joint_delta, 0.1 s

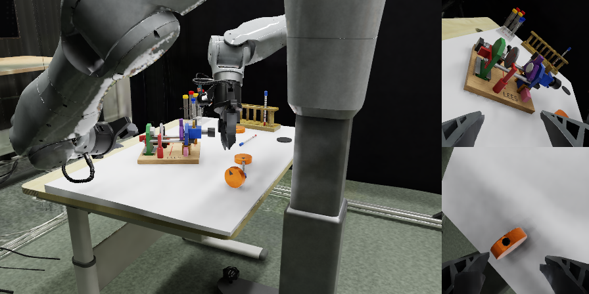R joints -61 -36 23 -111 98 59 -18, 218 -72 92, -21 45 -87, 50 -71 -49, 50. L joints 44 -52 -7 -51 -73 4 -62, 428 66 116, 8 -95 -30, -77 -25 59, 49. Camera -139 736 389, 41 -85 -32, -90 -43 0

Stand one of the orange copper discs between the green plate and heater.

R570488423521428501588501 L500500500500500500500501
